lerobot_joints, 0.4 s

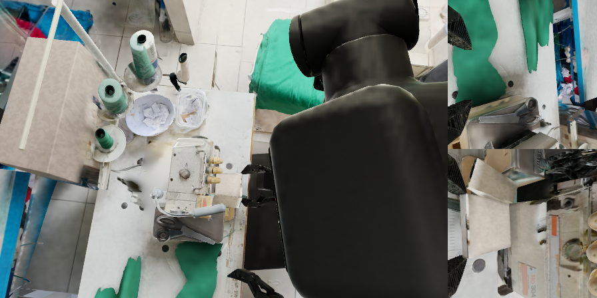R joints 24 -23 63 -87 -29 -21 -59, 129 -87 42, 71 -10 -70, -14 -99 0, 80. L joints 68 49 -4 -144 31 16 28, 195 202 212, 68 -19 -71, -26 -97 0, 70. Camera 188 -2 1012, -1 -22 -98, -100 6 0
{"right_j1.pos": 23.9, "right_j2.pos": -23.1, "right_j3.pos": 63.1, "right_j4.pos": -86.7, "right_j5.pos": -28.8, "right_j6.pos": -20.7, "right_j7.pos": -59.5, "right_grip.pos": 84, "left_j1.pos": 67.9, "left_j2.pos": 49.2, "left_j3.pos": -3.6, "left_j4.pos": -144.3, "left_j5.pos": 31.4, "left_j6.pos": 16.2, "left_j7.pos": 28.3, "left_grip.pos": 74}

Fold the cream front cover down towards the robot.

{"right_j1.pos": 23.7, "right_j2.pos": -21.7, "right_j3.pos": 62.8, "right_j4.pos": -83.2, "right_j5.pos": -29.2, "right_j6.pos": -22.1, "right_j7.pos": -58.0, "right_grip.pos": 77, "left_j1.pos": 67.9, "left_j2.pos": 49.2, "left_j3.pos": -3.6, "left_j4.pos": -144.3, "left_j5.pos": 31.4, "left_j6.pos": 16.2, "left_j7.pos": 28.3, "left_grip.pos": 74}
